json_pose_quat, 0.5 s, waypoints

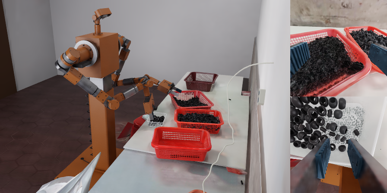R 341 124 61, 16 13 -98, 19 -98 -10, 25. L 470 393 178, 93 1 -36, 1 -100 2, 88. Camera 954 -1673 916, -33 88 -34, 94 35 0
{"right": {"position": [0.341, 0.124, 0.061], "rotation": [0.059, -0.990, -0.091, -0.085], "gripper": 0.025}, "left": {"position": [0.470, 0.393, 0.178], "rotation": [0.003, 0.823, 0.010, 0.567], "gripper": 0.088}}

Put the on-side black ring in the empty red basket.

{"right": {"position": [0.333, 0.121, 0.032], "rotation": [0.055, -0.990, -0.096, -0.084], "gripper": 0.024}}
